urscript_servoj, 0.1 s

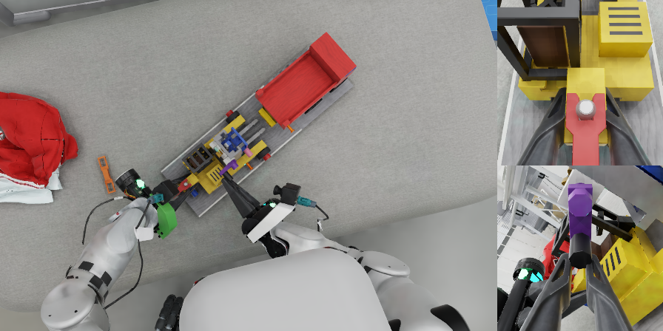R joints -21 -9 62 23 80 9 -39, 263 20 81, 89 46 1, 23 -43 -87, 10. L joints -49 42 -84 22 -45 -18 -13, 282 95 49, 40 -77 -50, -89 -46 0, 18. Camera 204 9 1023, 9 -3 -100, -22 -97 1
servoj([-0.3661, -0.1575, 1.0894, 0.3997, 1.3951, 0.1611, -0.6826]) # right
rq_move(192) # right
servoj([-0.8569, 0.7265, -1.4676, 0.3757, -0.7928, -0.3157, -0.2240]) # left
rq_move(144) # left

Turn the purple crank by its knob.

servoj([-0.3700, -0.1528, 1.0893, 0.4236, 1.3936, 0.1808, -0.6881]) # right
rq_move(255) # right
rq_move(255) # left
